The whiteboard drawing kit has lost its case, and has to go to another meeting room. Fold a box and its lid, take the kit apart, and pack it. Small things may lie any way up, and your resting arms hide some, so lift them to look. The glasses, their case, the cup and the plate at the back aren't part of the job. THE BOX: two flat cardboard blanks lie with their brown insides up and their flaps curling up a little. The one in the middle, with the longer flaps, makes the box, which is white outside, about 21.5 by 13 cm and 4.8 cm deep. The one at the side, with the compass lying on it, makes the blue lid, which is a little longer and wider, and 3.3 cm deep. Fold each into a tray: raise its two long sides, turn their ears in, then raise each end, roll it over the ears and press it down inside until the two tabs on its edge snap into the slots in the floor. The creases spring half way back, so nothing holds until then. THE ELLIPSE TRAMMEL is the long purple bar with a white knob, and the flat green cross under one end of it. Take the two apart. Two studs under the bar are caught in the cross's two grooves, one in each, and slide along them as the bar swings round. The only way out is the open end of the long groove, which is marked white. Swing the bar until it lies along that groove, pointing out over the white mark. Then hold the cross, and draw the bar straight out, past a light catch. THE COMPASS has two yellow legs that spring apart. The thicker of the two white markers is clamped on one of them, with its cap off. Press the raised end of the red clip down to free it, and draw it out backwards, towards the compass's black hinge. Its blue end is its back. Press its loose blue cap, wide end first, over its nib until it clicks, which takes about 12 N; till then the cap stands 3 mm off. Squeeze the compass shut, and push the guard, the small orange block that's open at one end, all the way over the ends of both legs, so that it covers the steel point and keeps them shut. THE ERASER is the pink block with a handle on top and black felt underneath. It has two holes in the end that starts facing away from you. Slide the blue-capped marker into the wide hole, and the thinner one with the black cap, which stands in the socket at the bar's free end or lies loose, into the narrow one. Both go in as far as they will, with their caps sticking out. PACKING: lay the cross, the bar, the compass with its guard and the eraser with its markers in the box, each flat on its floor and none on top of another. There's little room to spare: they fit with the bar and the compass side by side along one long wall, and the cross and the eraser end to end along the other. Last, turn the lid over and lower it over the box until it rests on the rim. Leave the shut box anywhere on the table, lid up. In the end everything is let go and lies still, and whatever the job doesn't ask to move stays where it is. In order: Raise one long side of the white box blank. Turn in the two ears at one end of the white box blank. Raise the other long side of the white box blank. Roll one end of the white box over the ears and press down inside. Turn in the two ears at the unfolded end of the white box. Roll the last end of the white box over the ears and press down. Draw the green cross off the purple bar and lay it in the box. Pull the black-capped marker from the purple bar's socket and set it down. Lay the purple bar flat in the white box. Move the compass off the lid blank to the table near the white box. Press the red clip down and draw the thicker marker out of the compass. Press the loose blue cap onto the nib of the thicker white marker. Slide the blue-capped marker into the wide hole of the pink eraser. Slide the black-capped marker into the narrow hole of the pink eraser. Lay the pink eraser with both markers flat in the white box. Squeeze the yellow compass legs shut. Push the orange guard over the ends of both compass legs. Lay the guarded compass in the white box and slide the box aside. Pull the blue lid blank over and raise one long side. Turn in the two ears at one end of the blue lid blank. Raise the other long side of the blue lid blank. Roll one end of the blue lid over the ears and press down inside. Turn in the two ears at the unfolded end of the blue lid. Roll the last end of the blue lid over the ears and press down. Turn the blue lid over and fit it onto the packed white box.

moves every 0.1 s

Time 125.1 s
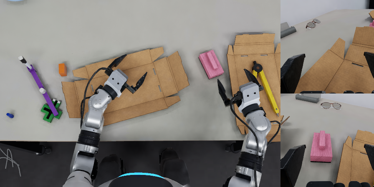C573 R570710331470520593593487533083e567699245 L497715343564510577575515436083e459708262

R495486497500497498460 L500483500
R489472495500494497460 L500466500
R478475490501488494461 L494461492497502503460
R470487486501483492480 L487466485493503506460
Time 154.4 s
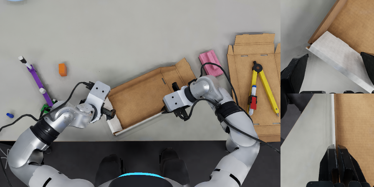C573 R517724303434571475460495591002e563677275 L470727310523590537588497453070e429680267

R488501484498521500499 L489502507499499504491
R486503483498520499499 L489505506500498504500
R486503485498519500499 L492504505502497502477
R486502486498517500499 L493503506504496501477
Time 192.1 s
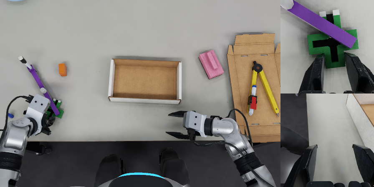C573 R521719293411544515516500599050e576689244 L426732302520589541591499458027e420675243

L494502496
L494502496
L495502497
L495502497
L495502496
L495502497
L495502497
L495502496
L495502497
L495502497
L495502497
L495502497
L495502497
L495502497
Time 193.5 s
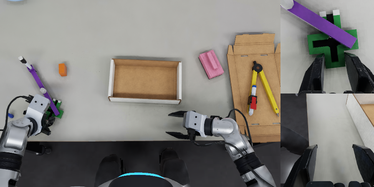C573 R521719293411544515516500599050e576689244 L426732302520589541591499458027e420675243

L495501493498493501490
L495499490499488501490
L494499489499484500490
L497499490499484499490
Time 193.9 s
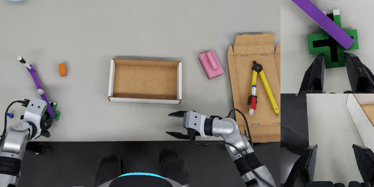C573 R521719293411544515516500599050e576689244 L423732300512590543596501471026e420676241

L499499491500484499490
L499499491500484500490
L499499492499484500490
L499500492499485499490
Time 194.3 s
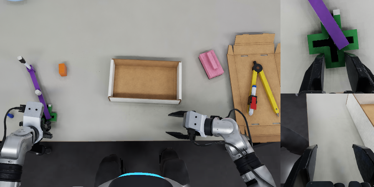C573 R521719293411544515516500599050e576689244 L422732297503590544600501490026e421680238

L499500492499485499490
L499499492499484499490
L500500492499484499490
L500500493499485499490
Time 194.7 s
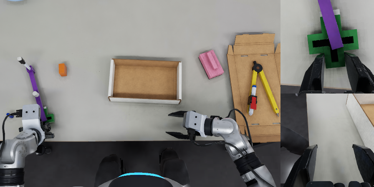C573 R521719293411544515516500599050e576689244 L422732295495590544600501508026e422684236

L500500495499486499490
L501500496499486499490
L501500497500490499490
L500500498500495499490
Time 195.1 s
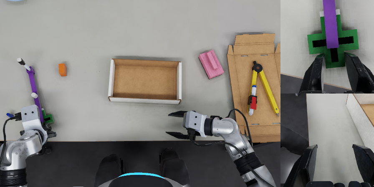C573 R521719293411544515516500599050e576689244 L422732294489590542597501524026e424688236

hold
hold
hold
L501494499
L501489499
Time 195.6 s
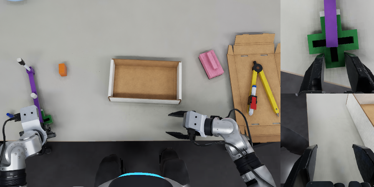C573 R521719293411544515516500599050e576689244 L421731293488590541597502525026e423687236

L502481501501505499490
L503476504501510499490
L503471504501516499490
L504470505501519499490
